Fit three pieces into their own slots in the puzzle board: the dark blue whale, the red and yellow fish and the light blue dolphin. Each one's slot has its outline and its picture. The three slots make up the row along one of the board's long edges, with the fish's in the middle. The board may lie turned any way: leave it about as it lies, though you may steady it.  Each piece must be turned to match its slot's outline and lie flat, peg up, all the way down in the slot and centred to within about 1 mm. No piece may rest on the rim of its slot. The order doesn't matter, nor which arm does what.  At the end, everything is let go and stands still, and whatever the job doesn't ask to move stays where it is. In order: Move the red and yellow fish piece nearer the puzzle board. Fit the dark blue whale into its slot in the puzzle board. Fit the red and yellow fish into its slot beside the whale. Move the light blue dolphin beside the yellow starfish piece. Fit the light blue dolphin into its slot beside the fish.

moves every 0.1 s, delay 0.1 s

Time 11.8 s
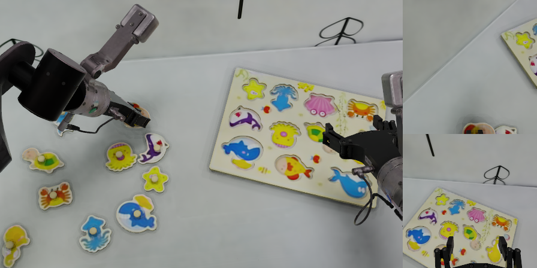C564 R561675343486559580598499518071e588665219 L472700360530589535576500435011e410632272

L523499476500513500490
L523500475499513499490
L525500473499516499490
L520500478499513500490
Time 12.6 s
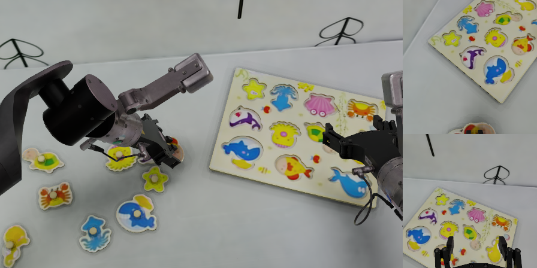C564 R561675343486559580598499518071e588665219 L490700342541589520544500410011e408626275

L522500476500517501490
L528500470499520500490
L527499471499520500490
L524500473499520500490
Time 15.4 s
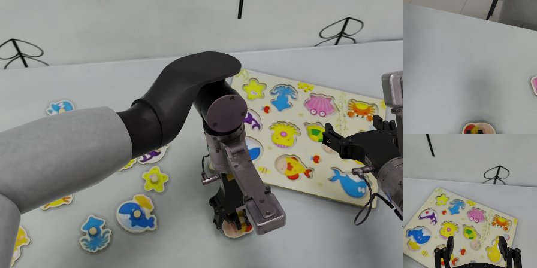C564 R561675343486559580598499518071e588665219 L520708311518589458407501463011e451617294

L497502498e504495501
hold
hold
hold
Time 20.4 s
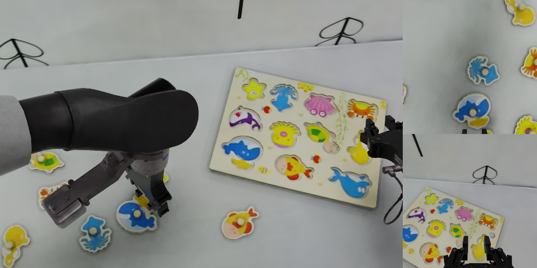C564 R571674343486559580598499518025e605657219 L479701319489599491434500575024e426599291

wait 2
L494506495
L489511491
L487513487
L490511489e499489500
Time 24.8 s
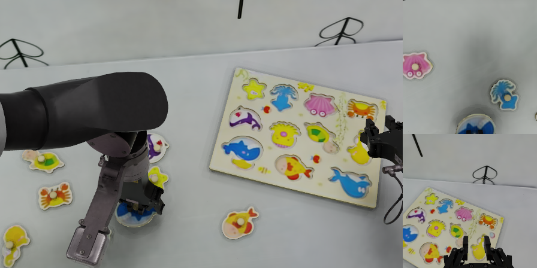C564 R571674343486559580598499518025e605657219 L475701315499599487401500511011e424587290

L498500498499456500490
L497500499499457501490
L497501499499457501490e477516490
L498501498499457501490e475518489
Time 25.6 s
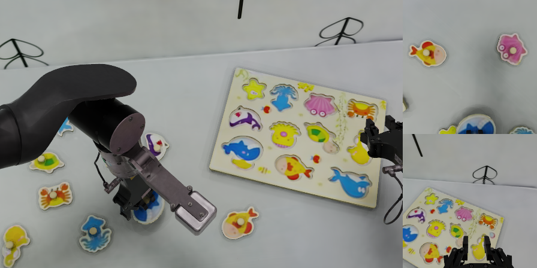C564 R571674343486559580598499518024e605657219 L481701319511599491437500422011e417596287

L527501515500483500490
L522501511500489500490
L521501511500489500490
L526501514500483500490
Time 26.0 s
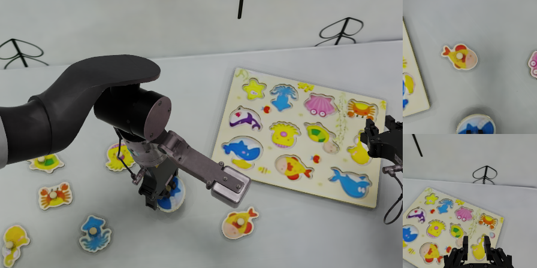C564 R571674343486559580598499518024e605657219 L489701324512599493454499411011e424599290

L531500517500480499490
L529501516500480500490
L527501515500481500490
L528501513500481500490
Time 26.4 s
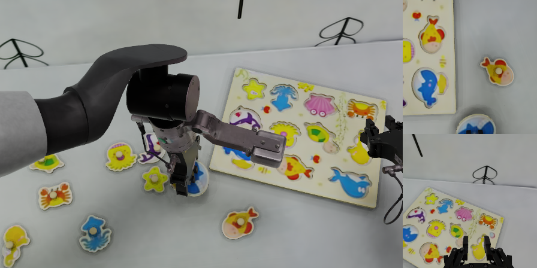C564 R571674343486559580598499518024e605657219 L501701331513599497481500402011e431604293

L525501513500480500490e518520502
L524501512500480499490e518520501
L523501510500480499490
L521501510500481500490
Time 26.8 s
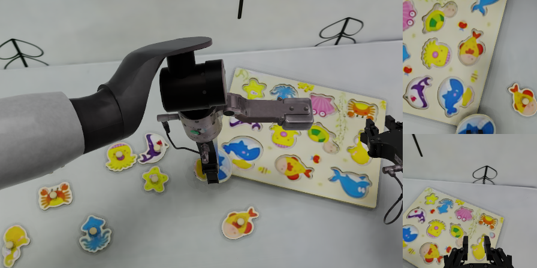C564 R571674343486559580598499518024e605657219 L509701337513599502511500401011e439611294

L520501508500481499490
L518502507499480499490
L517503506499480499490
L516503505499480499490
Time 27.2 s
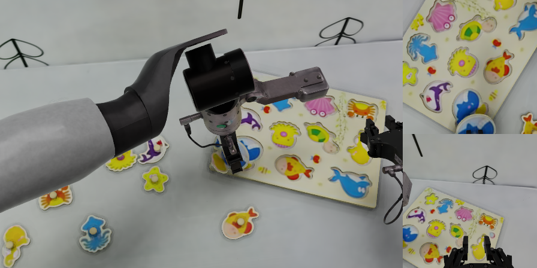C564 R571674343486559580598499518024e605657219 L517701341514599505539499408011e446616293

L511504507500481501490
L506504510501482502490
L503503506501489501490
L503504502500488501490
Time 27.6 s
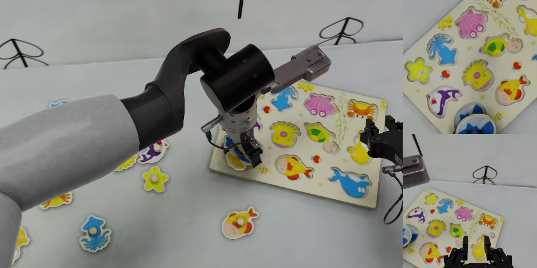C564 R571674343486559580598499518024e605657219 L520703344512599508559500419011e452616294

L504505501500484500490e507506498
L504504501500489500490
L502504501500488500490
L502504501500483500490
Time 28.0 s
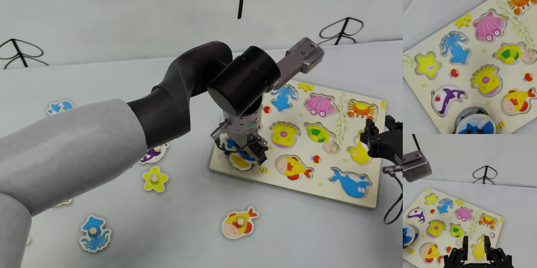C564 R571674343486559580598499518024e605657219 L521704344509599510574500432011e454618293

L502504499500480500490e504501499
L501503499500480500490e503500500
L498503502501490501490
L500505500
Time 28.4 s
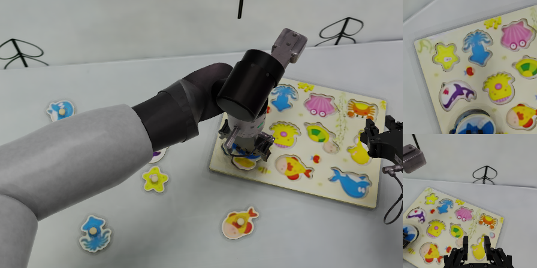C564 R571674343486559580598499518024e605657219 L521705345507599513588500452011e455619293

L501504499
L502502498
L502501498
L502501498
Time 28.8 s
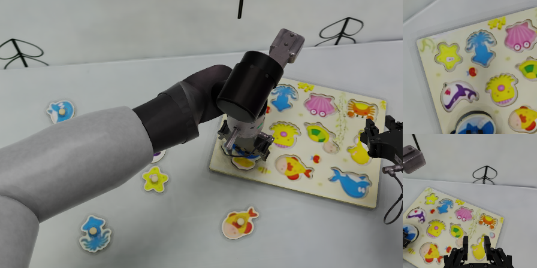C564 R571674343486559580598499518024e605657219 L521706345507599513588500452011e455620292

L502501498
L502501498
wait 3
L499501501500499500490
L498502502
L498503502500498500490
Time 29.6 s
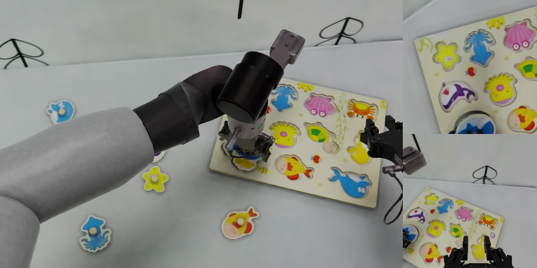C564 R571674343486559580598499518024e605657219 L521706345507599512588500452011e455620292

L499504502
L499504501
L500504500
L500503500
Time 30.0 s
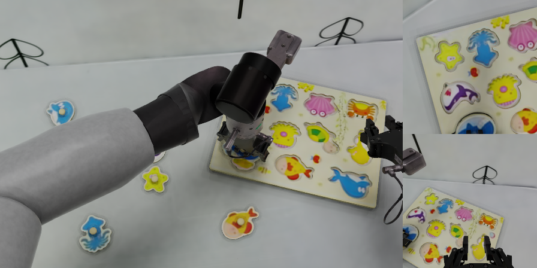C564 R571674343486559580598499518024e605657219 L521707345507599512589500453011e455621292

L500503501
L500503500
hold
hold
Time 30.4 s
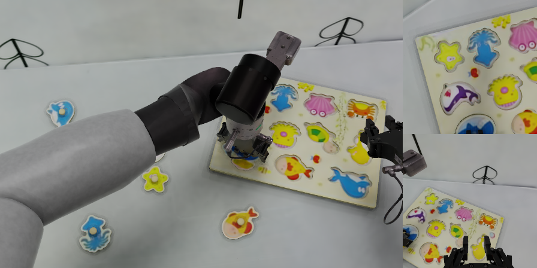C564 R571674343486559580598499518024e605657219 L521708345507599512589500454011e456621292

hold
L500500501
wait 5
L500499501500500500514
L500499500500500500511
L500492500500500500509
L500485500
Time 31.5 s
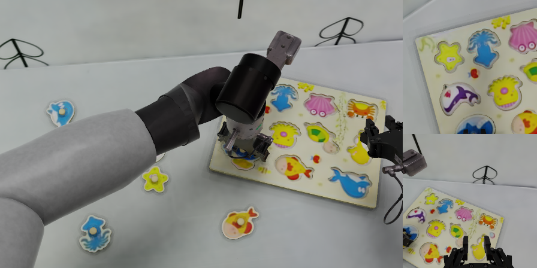C564 R571674343486559580598499518024e605657219 L521708345507599512589499454020e455621292

L492477492
L485473481
L488483486
L495492497
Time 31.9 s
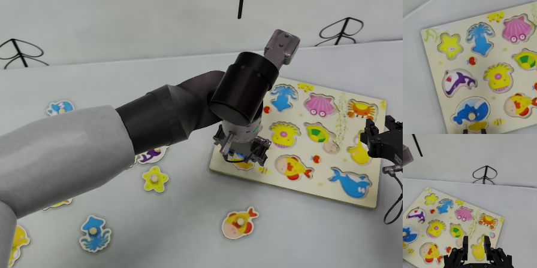C564 R571674343486559580598499518024e605657219 L518700339507599512589499454021e448618293

L499498502
L498498502
L498498502
L499498502
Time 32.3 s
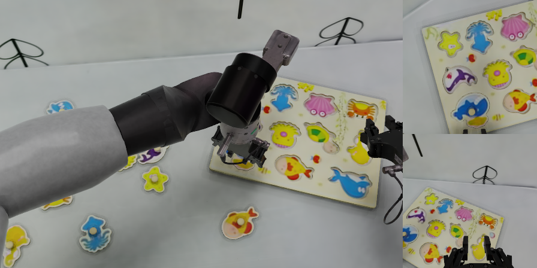C564 R571674343486559580598499518024e605657219 L518700339507599512589499453021e447618293

L499499502
hold
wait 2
R488506494496494499500 L485500504499506501500
R476513487493487499500 L471501509499511501500
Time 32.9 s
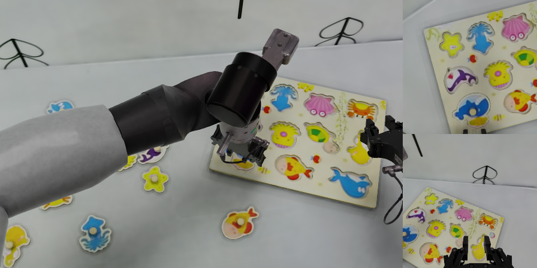C564 R570675342484560578598499521024e606656219 L516699340507599512587500450021e445618293

R480509490495490499500 L475501508499507500500
R485508492496492498500 L476501505498506500500
R480508491495491498500e519485511 L473501506498509500500
R478510489494489498500e522482514 L465501509498508501500e480488500
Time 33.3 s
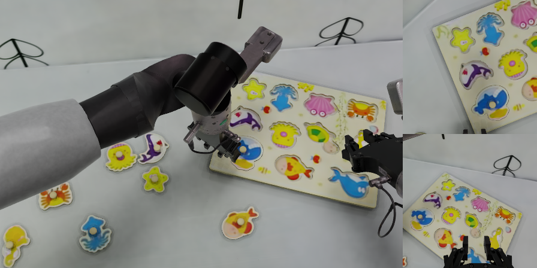C564 R561680337474567570594500535024e611653221 L504700344506599510580501440021e439616293

R488506494497493498500 L478501504498505500500e488484502
R487506494497493498500 L475500507499506501500
R483508492496491498500 L470501507498508501500
R480509490495489497500e515484518 L463502508498508501500
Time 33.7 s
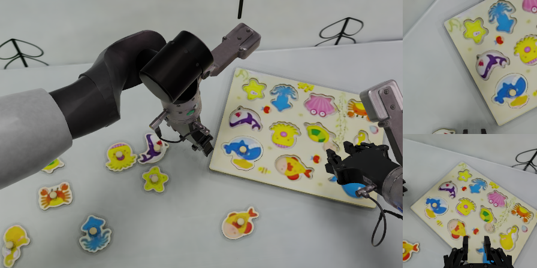C564 R555682334469571564590499545024e615649225 L496700346507599508575500433021e434612292

R488505494497493498500e514484515 L474501506499505501500
R490504496497493497500 L475501505498505501500e495478502
R486507493496491497500 L471502506498508501500e497472502
R482507492495489496500 L459500512499508503500
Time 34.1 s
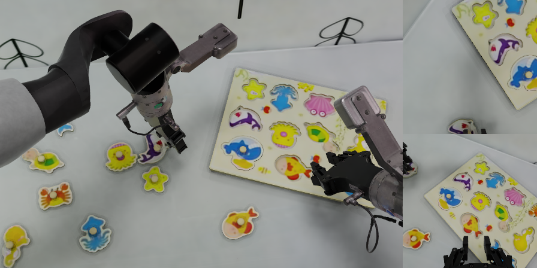C564 R549686330464575555583500555024e619644231 L485701349507600505568499426021e430607292

R489504495497493497500e508488517 L472500507499505502500
R489503497498493498500e509486517 L474501506499505501500
R488506495497491496500 L471502506498508501500
R484507493496490496500 L461502510499508502500e499484500
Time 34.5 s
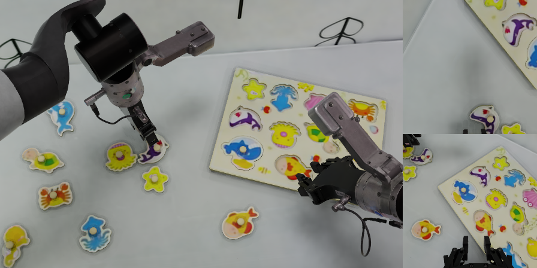C564 R544689327461580546576499565024e621640237 L473701352506600504560500420021e428600292

R489503496498493498500 L474500507499505502500e500488500
R489503496498493498500e504488518 L472500506499505502500
R488505494497491496500e503486523 L471501506498508501500
R487505495497489495500 L461502509499508502500
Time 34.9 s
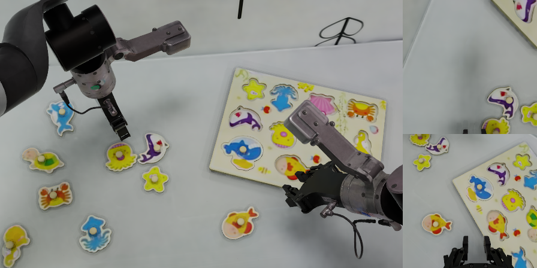C564 R538692323460584536567500574024e622637244 L460701356504600502550500413021e427596292

R491502498498493497500 L474501506499505501500
R490502498498493497500 L474501505499505501500e493508498
R488504495497491496500 L470502506498507502500e492511497
R486505494497490495500e496487526 L465503507498507501500
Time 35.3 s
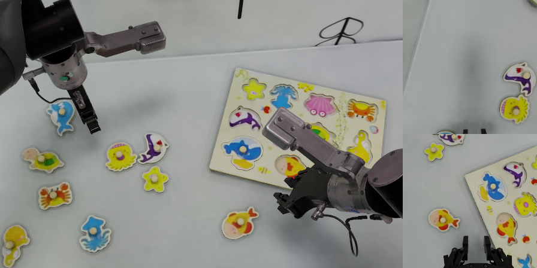C564 R534694321461588528557500582024e621635251 L448701359502600502541501409021e426597291

R491502498498493497500e499486520 L478503503498505500500
R493501500499493496500 L474503504499505501500
R492503498498491495500 L469503505498507501500
R488504495498490495500 L464503506498507502500
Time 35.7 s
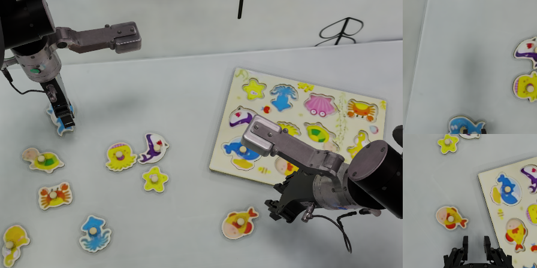C564 R531696319463591520547500588024e619631259 L437701362502600501532501405021e425600291

R492501498499493497500 L475503504499505502500e498514499
R490502496498490495500e493483524 L490503499e497511498
R487505495497486493500e488477533 L501503496
R486504496498483491500 L501502496
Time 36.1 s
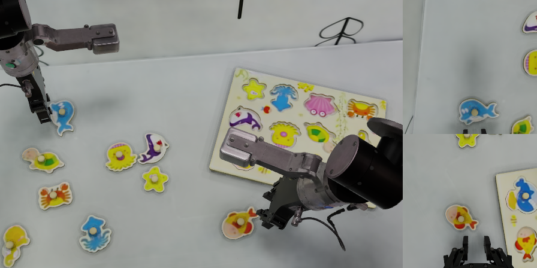C564 R527698315467594511534501594024e615627267 L431701364500600502527502404021e424603291

R488503498499483491500 L500502496
R492501499499490495500 L500502496
R493501500500490495500 L500502496
R494502498499488493500 L500501498
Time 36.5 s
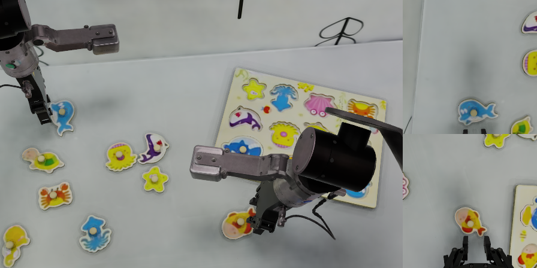C564 R524700314474597505518500598024e610621277 L431702364500600501527501404021e424603290

R493501498499490494500e484479521
R494500500500489494500e483477521
R496501501501486492500
R496500501501489494500
